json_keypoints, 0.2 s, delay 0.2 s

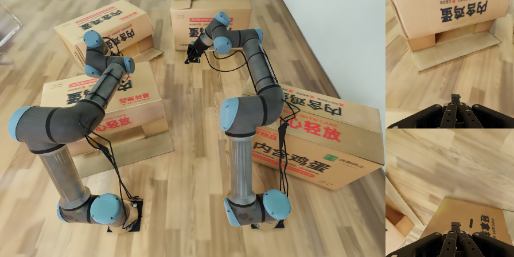R 762 11 342, 7 59 -81, -90 -31 -30, 0. L 789 452 309, 49 10 -87, 34 -94 8, 0. Camera -182 -19 1060, 56 1 -83, -2 -100 -2
{"right": {"points": [753.7, -59.5, 439.1, 770.8, 14.0, 345.3, 752.6, 7.7, 339.2]}, "left": {"points": [729.8, 440.0, 412.8, 792.1, 442.8, 309.8, 785.4, 461.6, 308.2]}}

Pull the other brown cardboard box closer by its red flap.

{"right": {"points": [753.7, -59.5, 439.1, 770.7, 14.0, 345.3, 752.7, 7.8, 339.3]}, "left": {"points": [716.1, 431.8, 413.6, 779.4, 434.4, 311.2, 772.9, 453.3, 309.6]}}
